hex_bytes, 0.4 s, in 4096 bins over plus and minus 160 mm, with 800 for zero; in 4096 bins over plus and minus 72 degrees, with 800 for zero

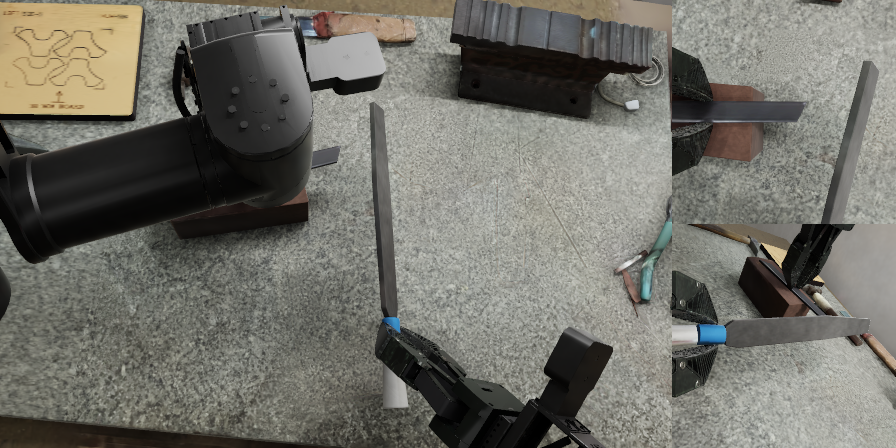R 85 774 148, -53 53 67, 71 71 0, 19. L -60 776 339, 0 100 1, 26 1 -97, 21. Camera 855, 3 94 33, 100 -3 0

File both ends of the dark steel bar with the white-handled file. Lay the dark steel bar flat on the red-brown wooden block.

70070989C7D67B4829FFF7F88178107F67FC800FFF
